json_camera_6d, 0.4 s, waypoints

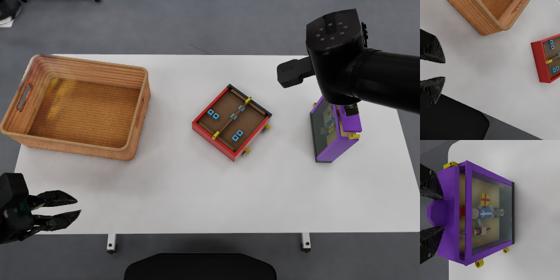R 351 -93 756, 48 35 80, 3 -92 39, 40. L -313 155 700, 48 6 88, 50 80 -33, 21. Camera 872, 2 -39 -92
{"right": {"position": [0.351, -0.093, 0.756], "rotation": [-0.877, 0.166, 0.451, 0.026, -0.921, 0.389], "gripper": 0.040}, "left": {"position": [-0.313, 0.155, 0.700], "rotation": [0.721, -0.594, -0.356, 0.499, 0.802, -0.328], "gripper": 0.021}}

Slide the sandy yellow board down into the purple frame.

{"right": {"position": [0.351, -0.088, 0.767], "rotation": [-0.877, 0.166, 0.450, 0.026, -0.920, 0.390], "gripper": 0.000}, "left": {"position": [-0.313, 0.155, 0.700], "rotation": [0.721, -0.594, -0.357, 0.499, 0.802, -0.328], "gripper": 0.021}}
